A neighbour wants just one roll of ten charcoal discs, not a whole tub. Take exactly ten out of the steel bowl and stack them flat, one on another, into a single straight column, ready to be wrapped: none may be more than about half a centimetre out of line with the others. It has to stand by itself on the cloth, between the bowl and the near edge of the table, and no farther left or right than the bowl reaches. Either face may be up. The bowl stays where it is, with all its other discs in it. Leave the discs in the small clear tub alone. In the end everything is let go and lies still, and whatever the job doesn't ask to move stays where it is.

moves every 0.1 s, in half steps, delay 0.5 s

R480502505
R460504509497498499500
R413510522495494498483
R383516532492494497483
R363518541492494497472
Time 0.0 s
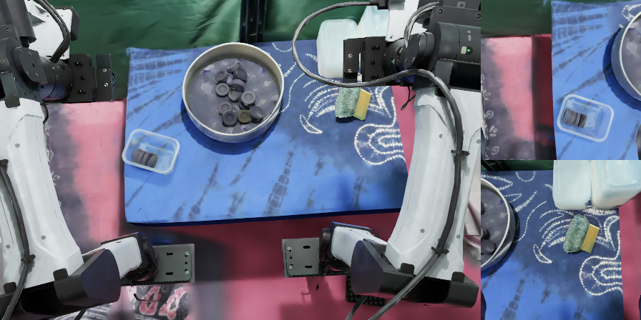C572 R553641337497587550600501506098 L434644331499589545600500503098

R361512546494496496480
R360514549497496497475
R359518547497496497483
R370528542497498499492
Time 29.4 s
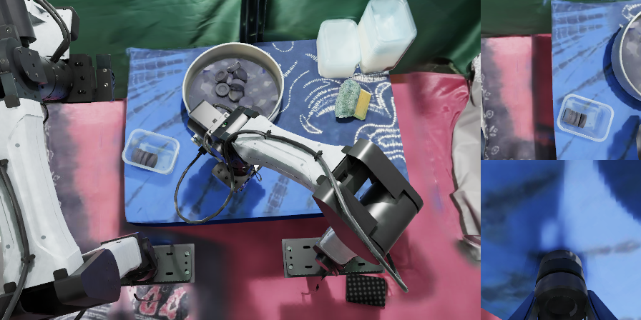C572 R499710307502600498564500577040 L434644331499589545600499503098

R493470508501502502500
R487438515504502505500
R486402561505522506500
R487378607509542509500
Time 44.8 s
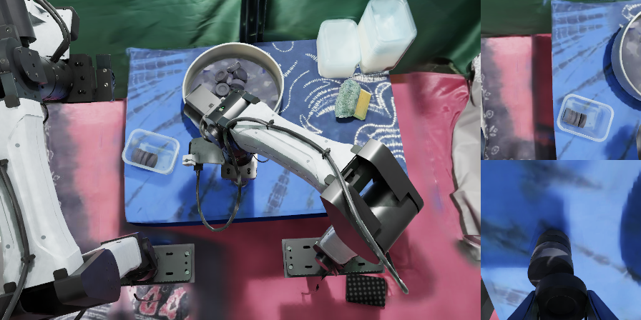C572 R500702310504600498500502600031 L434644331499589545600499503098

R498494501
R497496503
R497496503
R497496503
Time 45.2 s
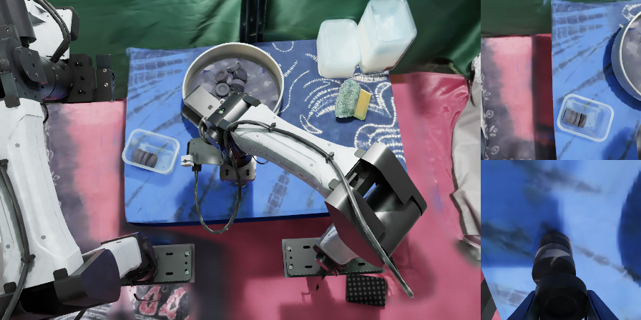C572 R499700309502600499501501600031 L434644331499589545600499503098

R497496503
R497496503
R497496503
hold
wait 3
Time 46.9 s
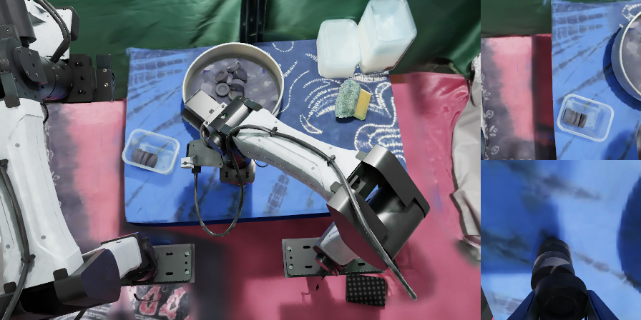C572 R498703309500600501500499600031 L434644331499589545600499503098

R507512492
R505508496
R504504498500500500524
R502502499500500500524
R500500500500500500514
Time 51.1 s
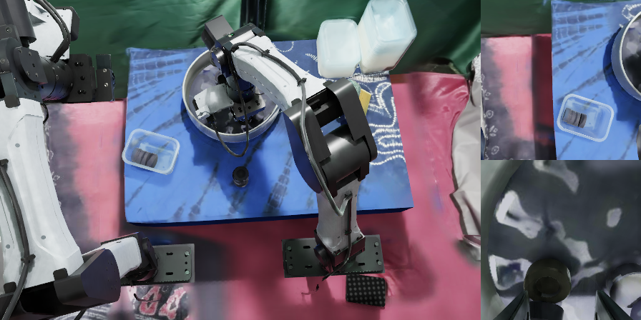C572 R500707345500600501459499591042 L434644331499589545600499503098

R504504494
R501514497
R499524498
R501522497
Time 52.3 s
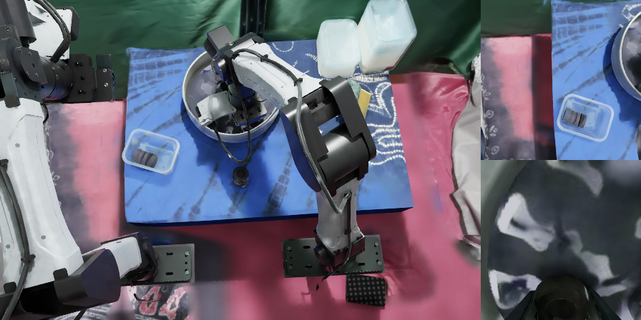C572 R501711343501600500459501591031 L434644331499589545600499503098

R474470510503500503500
R467434509507502506500
R463402506512504508500
R463382471510512507500
R466370441510520507500
R479392402510528507500
R491426374510532507500
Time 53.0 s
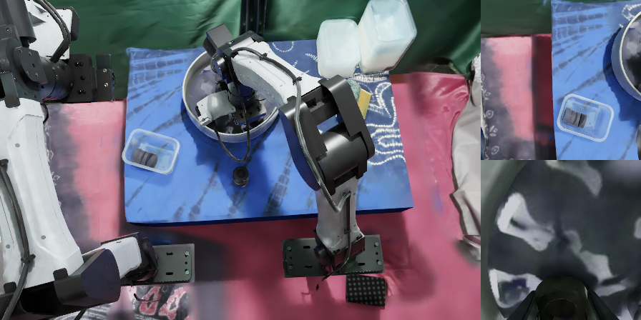C572 R501710343502600498460503591031 L434644331499589545600499503098

R508476362504532505500
R513512369502532504500
R507522409503526503500
R500516443504520505500
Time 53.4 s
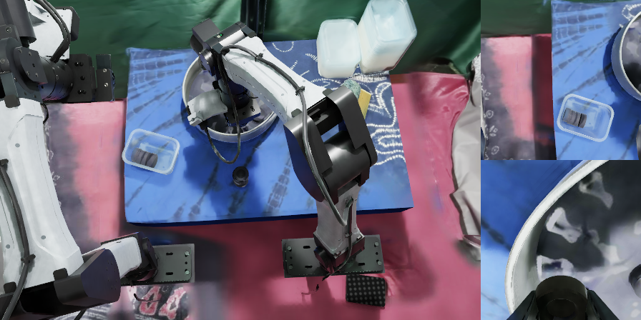C572 R497696334503600498464504593031 L434644331499589545600499503098

R495502474505516506500
R494490487505510506500
R491484495505506506500
R491484495505504506500
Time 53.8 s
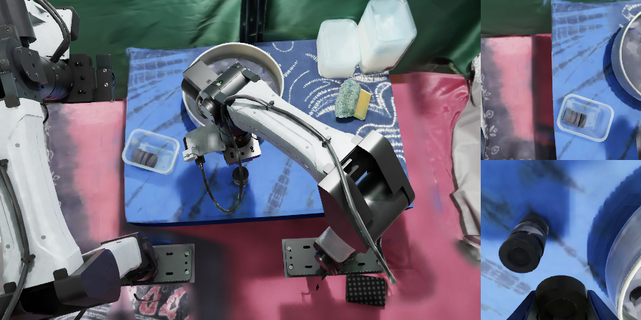C572 R500697312505600497474504597031 L434644331499589545600499503098

R491484495505502506500
R491484495505502506500
R495486498505502506500
R497492499
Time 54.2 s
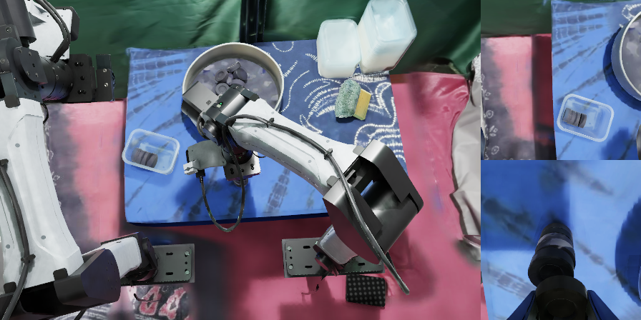C572 R500699310505600497480504598031 L434644331499589545600499503098

hold
hold
hold
hold
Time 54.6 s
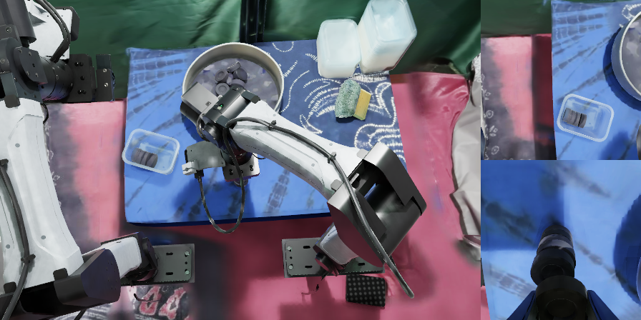C572 R499697309503600499481501598031 L434644331499589545600499503098

hold
R500514496
R502526490
R504530489
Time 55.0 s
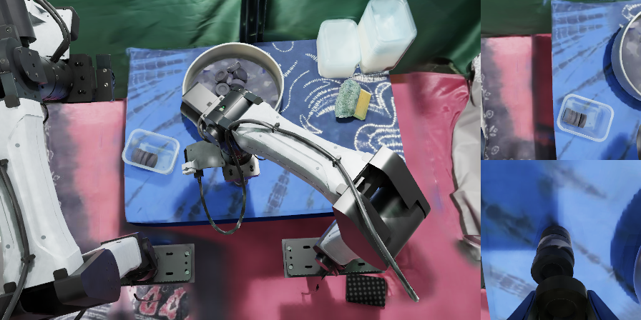C572 R499697309502600500481501598031 L434644331499589545600499503098

R505526491
R503516497
R502508499
R500502500
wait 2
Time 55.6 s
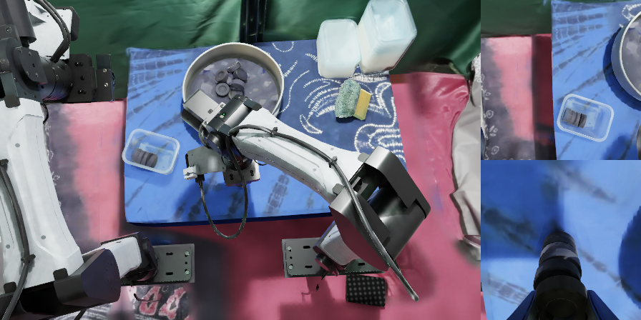C572 R499701308502600500481500598031 L434644331499589545600499503098

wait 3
R500500500497500499524
R500500500499500498524
R500500500500500500513
hold
hold
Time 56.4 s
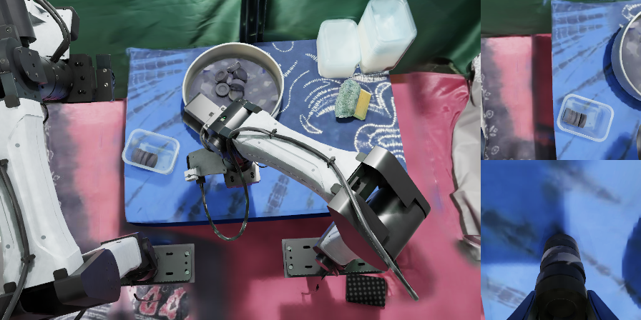C572 R499702308502600500481500598031 L434644331499589545600499503098

hold
R493472508501498502500
R487444515502498505500
R473424567505492506500
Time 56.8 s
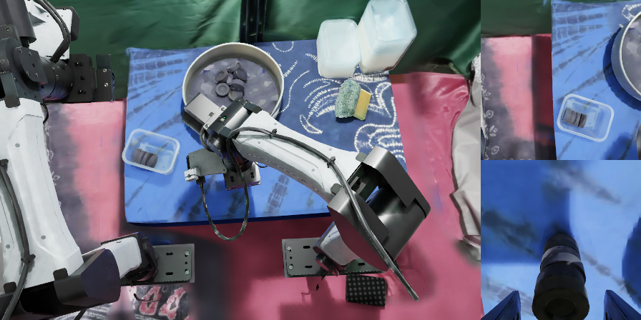C572 R499702308502600500481500598054 L434644331499589545600499503098

R467422616508484507500
R468452655503472503489
R475482667499462498489
R478510664497458497493
R480524654497458497500
R486526614497466499500
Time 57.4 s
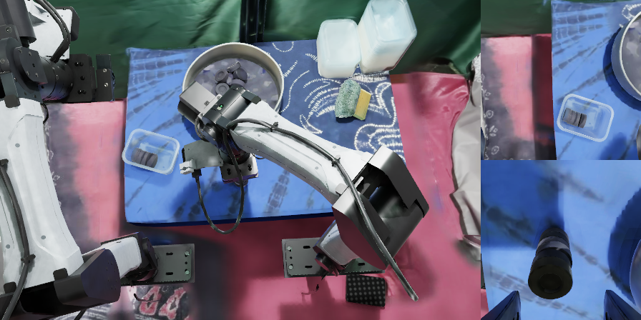C572 R496692315500600502480498598054 L434644331499589545600499503098

R492526578500474500500
R500512539501484502500
R504502523501490502500
R506498517
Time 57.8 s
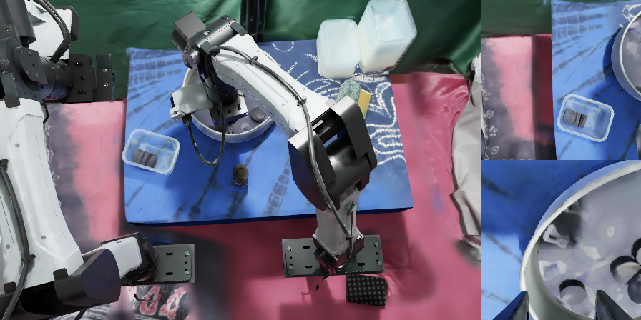C572 R491692342502600499467501594042 L434644331499589545600499503098

R505498515
R505500515
R507502515
R505502511
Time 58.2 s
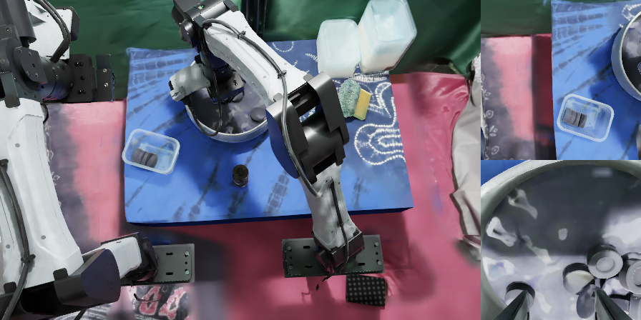C572 R490695350502600499458502591042 L434644331499589545600499503098

R504504505
R500502500
hold
hold
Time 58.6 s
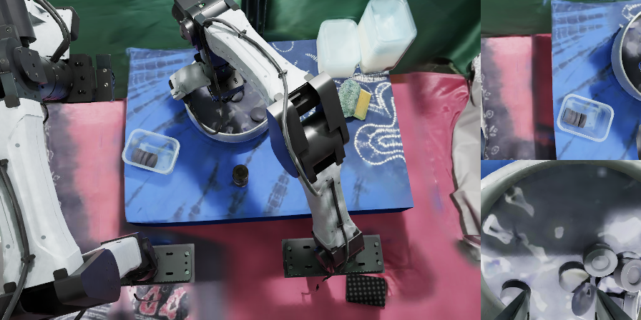C572 R490695351501600500457501590042 L434644331499589545600499503098

R498524505500500500465
R498546510498500501465
R501566506497500499485
R507580497494500496500
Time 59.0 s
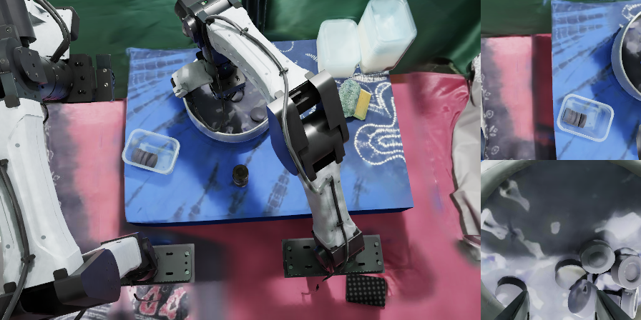C572 R490695352502600500456501590042 L434644331499589545600499503098

R508560490494500496500
R508534488494500496500
R507516490
R506512493
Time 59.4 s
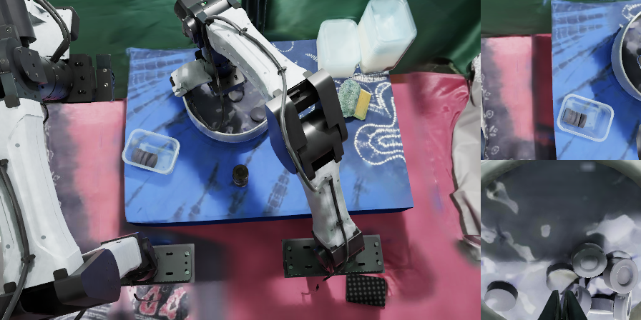C572 R489699354500600501456499590004 L434644331499589545600499503098

R504512494
R504512494
R504512494
R504510494
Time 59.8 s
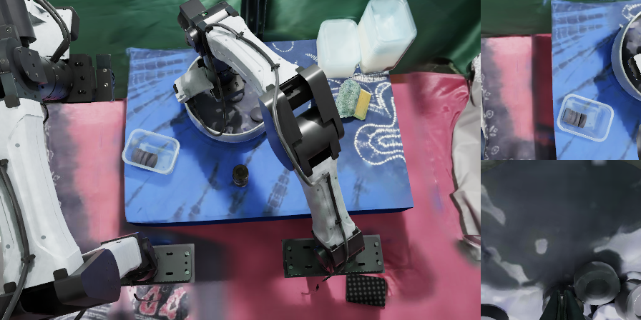C572 R490705354501600500456501590003 L434644331499589545600499503098

R503520497
R502532499
R501526497
R501518497
R509506505
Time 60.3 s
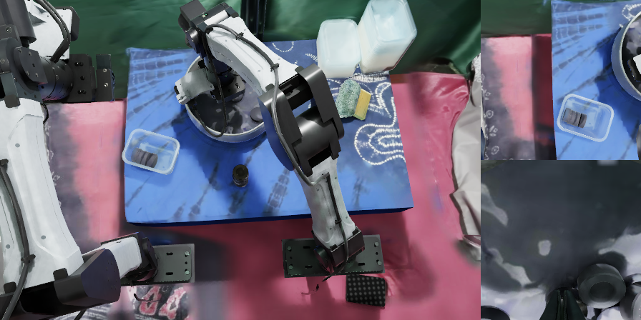C572 R490707353502600499456502590003 L434644331499589545600499503098

R519500513
R528500518
R529500520
R528500518
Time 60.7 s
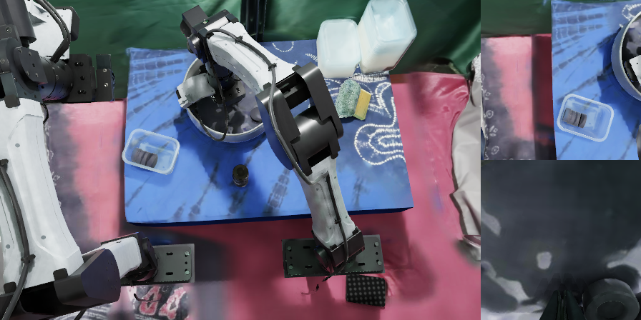C572 R490711353502600498456503590003 L434644331499589545600499503098

R526500519
R526500519
R527498521
R516498515
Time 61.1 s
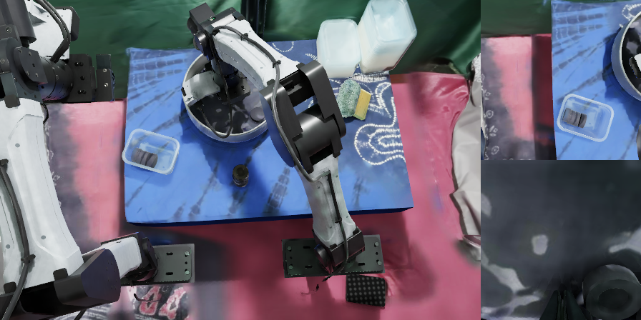C572 R494711356502600498457503590003 L434644331499589545600499503098

R507496510
R493474503
R487456500503500501500
R482408508510534507528
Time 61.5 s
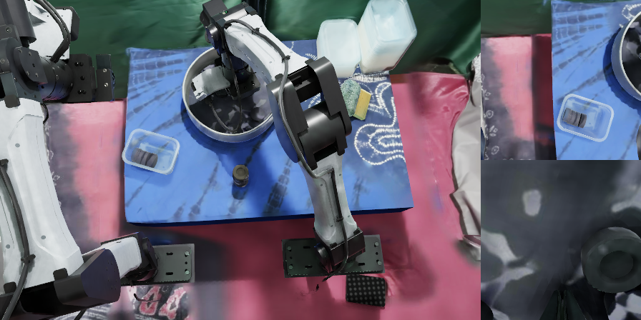C572 R499712358502600498457503590003 L434644331499589545600499503098

R477366522518566510528
R494376520516594506531
R511400515511606504519
R525438506507588501509
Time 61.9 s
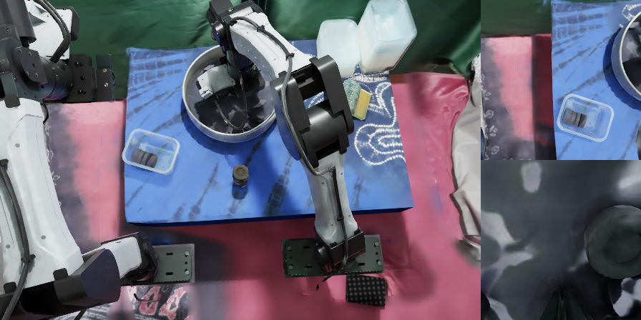C572 R501711358503600496457505590003 L434644331499589545600499503098

R532460512508568503500
R520464511511542504500
R508464503511524504500
R498462501511512504500
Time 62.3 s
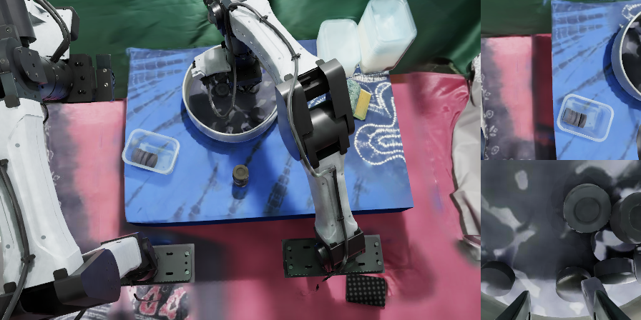C572 R501699358503600495490505599049 L434644331499589545600499503098

R496462502511508504500
R496464502509506505500
R496464502509504505500
R496468502508502503500
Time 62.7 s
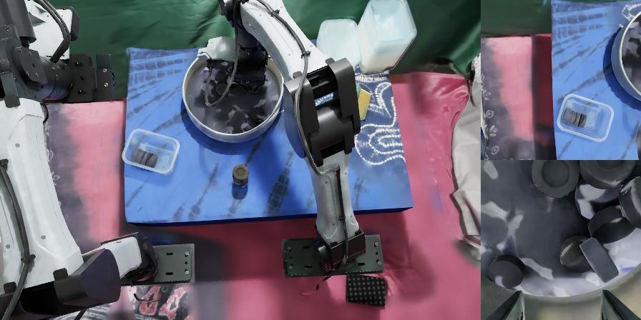C572 R505698359504600494516506599049 L434644331499589545600499503098

R496480500
R497492499
hold
hold
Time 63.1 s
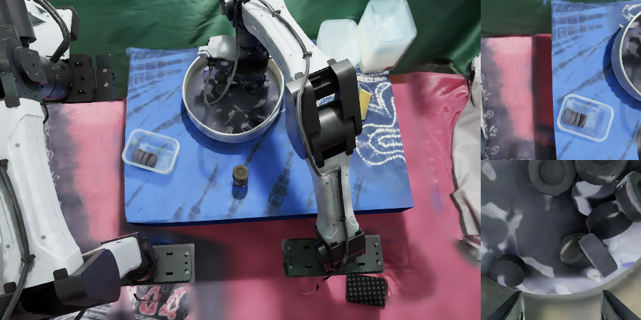C572 R505696359503600496518504598049 L434644331499589545600499503098

R486496502500520500500
R473492504502542499500
R465492505502572499500
R459502501499592498500
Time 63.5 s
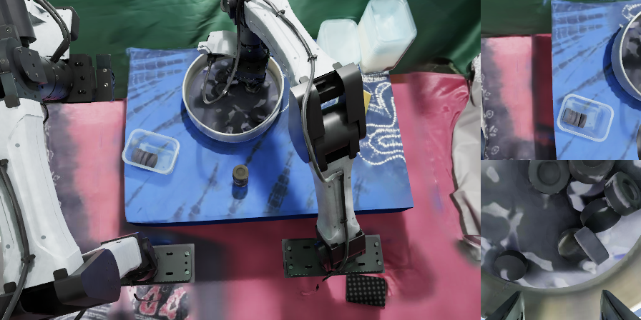C572 R505694360502600498519502598049 L434644331499589545600499503098

R462516500497606497500
R465526501495614498500
R469530499492618497500
R468530497494620496500
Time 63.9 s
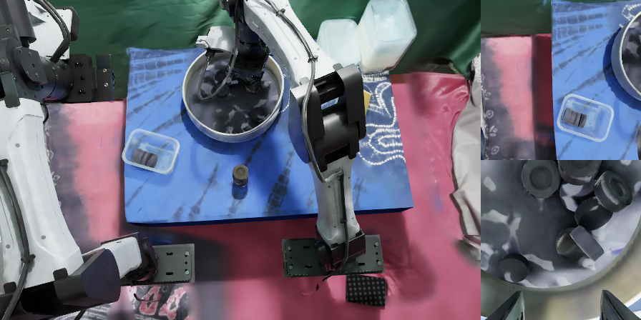C572 R503690360501600500535499594049 L434644331499589545600499503098

R466532498495620498500
R466536498495620498500
R466540498495606498500
R465544501494590496500
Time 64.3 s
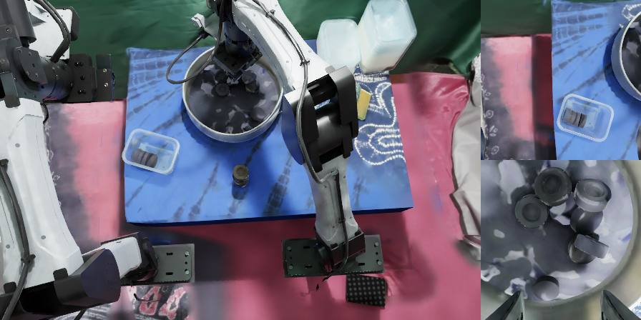C572 R497689360500600501578499563049 L434644331499589545600499503098

R472538502497560497500
R480532505497534497500
R489526505498518496500
R491526504498508496500
